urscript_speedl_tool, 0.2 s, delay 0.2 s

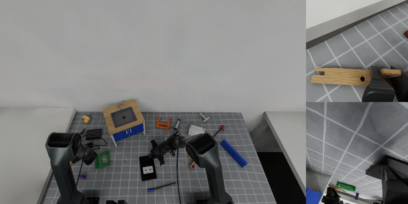R -12 944 349, -56 83 -3, 39 24 -89, 0. L -438 940 384, -55 71 44, 60 -3 80, 22. Camera 965, 0 78 63, 100 0 0

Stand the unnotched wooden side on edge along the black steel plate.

speedl(in_tool([0.000, 0.000, 0.000, 0.00, 0.00, 0.00]), a=5) # right
rq_move(255) # right
speedl(in_tool([0.032, 0.029, -0.035, -0.12, -0.05, -0.08]), a=5) # left
rq_move(255) # left
